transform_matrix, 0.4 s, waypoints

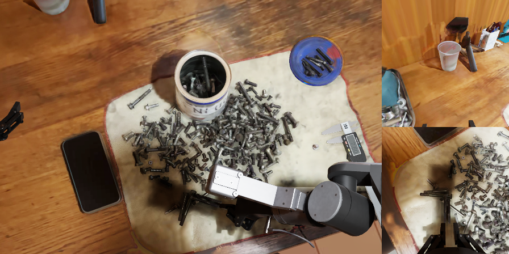R 273 -48 42, 23 52 -82, 92 -40 0, 12. L 466 331 127, 79 -21 -58, -25 -97 1, 70. Camera 115 37 1056, 29 -3 -96, -12 -99 0
right matrix: 0.328 0.916 0.230 0.273 0.752 -0.401 0.523 -0.048 0.571 0.002 -0.821 0.042; gripper: 0.012
left matrix: 0.562 -0.249 0.789 0.466 -0.135 -0.968 -0.209 0.331 0.816 0.011 -0.578 0.127; gripper: 0.070

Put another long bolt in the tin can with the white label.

right matrix: 0.327 0.919 0.218 0.277 0.755 -0.393 0.525 -0.044 0.568 -0.007 -0.823 0.015; gripper: 0.011
